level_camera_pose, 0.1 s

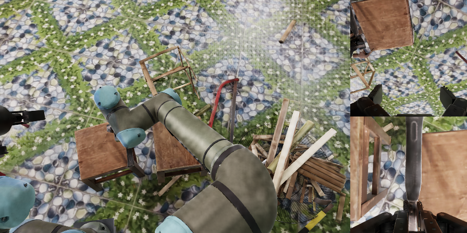R -204 892 323, -1 100 0, -98 -1 -20, 14. L -426 587 259, -4 89 46, -99 1 -12, 88. Camera 1187, 0 91 40, 100 0 0
R449723331499600500402499480014 L394647315496589546401501488088

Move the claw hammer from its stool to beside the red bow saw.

R462723358499600501401499485004
